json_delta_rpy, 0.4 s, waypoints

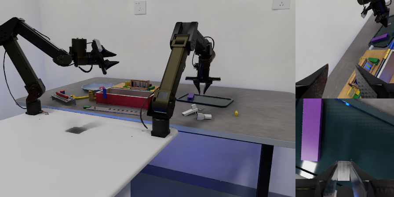R 498 -332 49, 24 8 -97, 27 -96 -1, 17. L 267 36 230, 85 -53 -8, -42 -56 -71, 40. Camera -817 -631 371, 88 40 -26, 41 -91 -1

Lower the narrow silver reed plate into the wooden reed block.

{"right": {"position": {"x": -25.6, "y": 52.3, "z": 35.1}, "rotation": {"roll": 10.4, "pitch": 1.2, "yaw": -4.3}, "grip": 0.00}, "left": {"position": {"x": 0.0, "y": 0.0, "z": 0.1}, "rotation": {"roll": -0.1, "pitch": 0.0, "yaw": 0.0}}}
